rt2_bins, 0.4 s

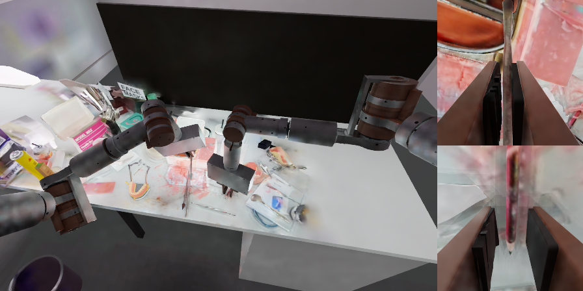R 537 -41 20, 0 0 -100, -47 -88 -1, 19. L 643 98 102, 33 -18 -93, 11 -97 23, 6. Base. Head 0 47. Camera 153 -2 666, 68 0 -73, 0 -100 0

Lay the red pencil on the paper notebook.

0 128 128 126 128 128 128 191 128 128 128 128 128 128 255 128 128 128 128 128
